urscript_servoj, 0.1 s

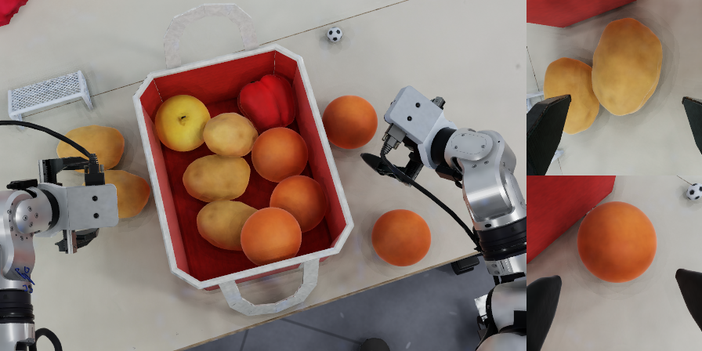R joints -40 -48 5 9 12 41 55, 371 -197 74, 58 50 -65, 70 -70 8, 81. L joints -66 68 -46 30 -3 -11 -69, 358 205 82, 31 -38 -87, -91 14 -39, 80. Camera 74 33 927, 30 -6 -95, -21 -98 0
servoj([-0.7002, -0.8374, 0.0843, 0.1588, 0.2108, 0.7217, 0.9539]) # right
rq_move(1) # right
servoj([-1.1498, 1.1807, -0.8091, 0.5202, -0.0581, -0.1859, -1.2077]) # left
rq_move(5) # left

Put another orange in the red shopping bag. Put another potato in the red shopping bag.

servoj([-0.7305, -0.8049, 0.1105, 0.2189, 0.1904, 0.6900, 0.9391]) # right
rq_move(0) # right
servoj([-1.1651, 1.1335, -0.8205, 0.5862, -0.0387, -0.2062, -1.2095]) # left
rq_move(0) # left
